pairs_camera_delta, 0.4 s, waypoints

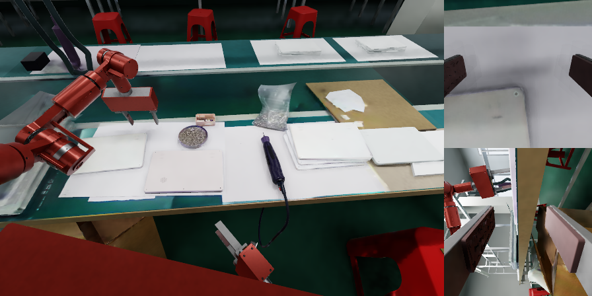R -4 238 614, -63 -58 52, 0 66 75, 46. L -312 -107 848, 1 46 89, 100 -2 -1, 93. Base. Head 11 49. Camera 612, 0 -66 -75

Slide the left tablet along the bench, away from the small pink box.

R: position x=-1 y=+0 z=+0 rotation rx=-0.2 ry=-0.1 rz=-0.1 grip=-1 | L: position x=-100 y=+14 z=-6 rotation rx=-6.7 ry=-4.2 rz=-3.7 grip=+1 | base forward=+0 left=+0 turn_left=+0.0
